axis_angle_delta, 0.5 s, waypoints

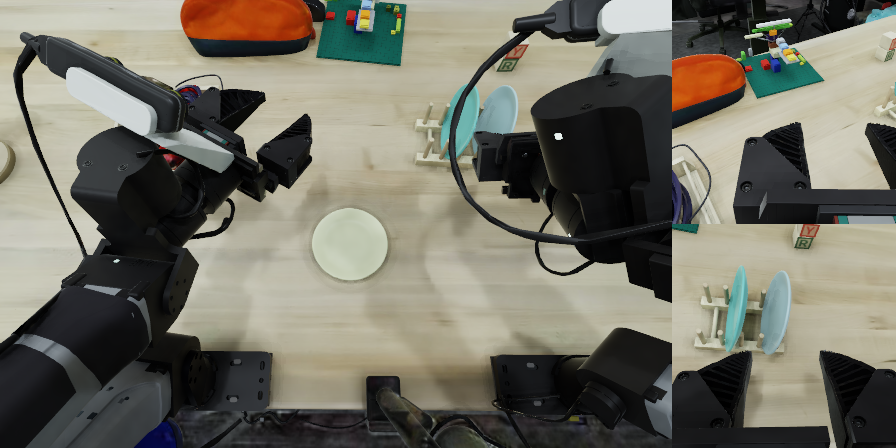R 279 -168 166, 80 -14 -58, -4 -98 18, 60. L 313 135 167, 85 -50 -16, -50 -86 -1, 59. Camera 22 57 530, 36 1 -93, 1 -100 -1

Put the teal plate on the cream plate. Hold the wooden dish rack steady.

right position: 1.8 2.8 1.2; rotation: 0.03 0.71 -0.70 12.7; gripper: 4.4
left position: 2.2 -6.1 -0.2; rotation: 0.04 -0.06 -1.00 17.1; gripper: 4.3
